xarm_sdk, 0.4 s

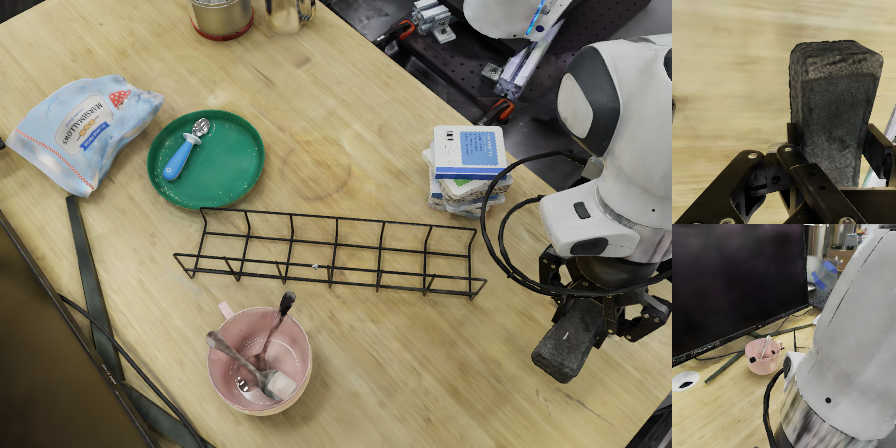R 424 454 111, 16 25 -96, -14 96 22, 48. Camera 774 402 757, -30 -34 -89, -75 66 0
arm.set_servo_cartesian([424.1, 454.3, 111.2, 166.8, 10.6, -174.1])
arm.set_gripper_position(466)

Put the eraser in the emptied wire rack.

arm.set_servo_cartesian([441.0, 395.1, 145.6, 163.5, 12.3, -186.9])
arm.set_gripper_position(69)
